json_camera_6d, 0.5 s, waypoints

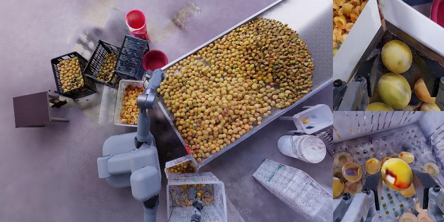R 307 795 1295, 32 -36 88, 94 26 -24, 37. L -160 -316 1429, -31 -4 95, 43 -90 10, 49. Camera 1417, 1 -11 -99
{"right": {"position": [0.307, 0.795, 1.295], "rotation": [0.139, -0.898, -0.418, 0.937, 0.255, -0.237], "gripper": 0.037}, "left": {"position": [-0.160, -0.316, 1.429], "rotation": [-0.848, -0.439, -0.296, 0.430, -0.898, 0.100], "gripper": 0.049}}

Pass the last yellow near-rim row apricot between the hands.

{"right": {"position": [0.306, 0.802, 1.362], "rotation": [0.163, -0.928, -0.334, 0.949, 0.240, -0.202], "gripper": 0.036}, "left": {"position": [-0.164, -0.317, 1.444], "rotation": [-0.848, -0.437, -0.298, 0.429, -0.898, 0.097], "gripper": 0.048}}
